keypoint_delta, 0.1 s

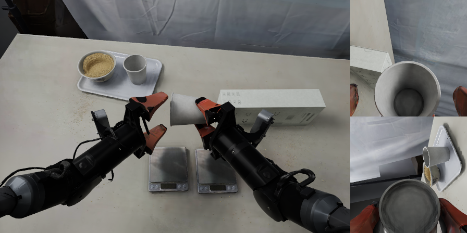R 59 445 268, -53 16 83, 0 98 -19, 59. L -33 443 262, 68 17 71, 4 -98 19, 94. Camera 642, 0 86 50, 100 0 0

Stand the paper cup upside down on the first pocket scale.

R504502492490519494518509503 L486503507504502501478511514
